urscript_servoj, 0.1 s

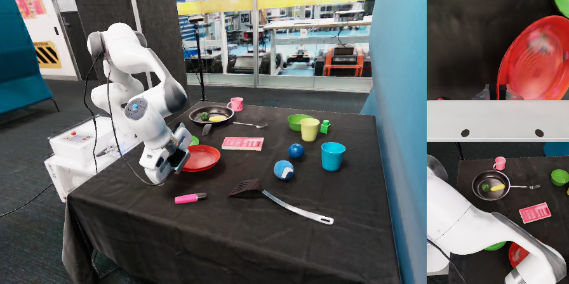R joints -28 27 -10 -97 29 110 2, 541 -317 78, 6 40 -91, 11 91 41, 3. Camera 1009 -917 558, -42 78 -47, 90 44 -9
servoj([-0.4835, 0.4745, -0.1744, -1.6982, 0.5024, 1.9164, 0.0412])
rq_move(245)

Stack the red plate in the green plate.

servoj([-0.4621, 0.4198, -0.1574, -1.7777, 0.4545, 1.8992, -0.0614])
rq_move(255)
